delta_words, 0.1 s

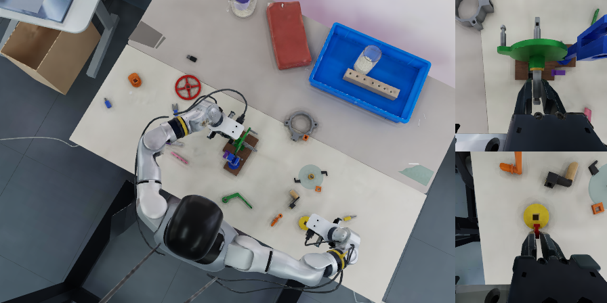R 287 1433 -3, -37 91 20, 51 2 86, 7. L 10 1387 299, 42 88 -24, -52 2 -86, 12. Camera 1468, 0 98 17, 100 0 0

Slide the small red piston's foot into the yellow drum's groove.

R right 1 up 3 tipaway 0 close 7 L right 0 tipaway 0 close 12
